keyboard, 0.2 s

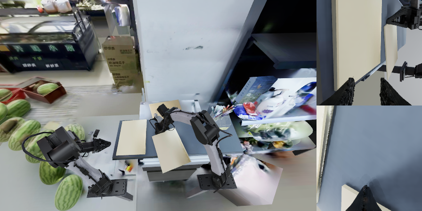R -11 869 440, -49 85 -16, 75 51 42, 0. L -310 803 328, 84 44 32, 48 -87 -7, 30. Camera 885, 0 78 62, 100 0 0

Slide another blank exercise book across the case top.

R> d1 r1 s3 q1
